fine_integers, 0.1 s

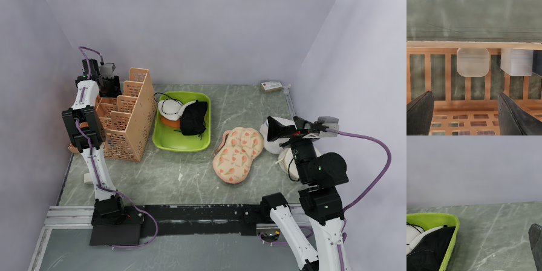R 191 -270 430, 97 13 20, 18 -96 -20, 90. L 565 393 108, 63 -16 -76, -12 -99 10, 47. Camera -188 1 957, 52 -4 -85, -2 -100 4
19059,-27042,42979,-18312,637,-22153,9000,56526,39302,10849,28213,-1233,10283,4693

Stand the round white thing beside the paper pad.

19057,-27043,42983,-18299,639,-22163,9000,57233,39871,10209,28516,-1332,10497,4658
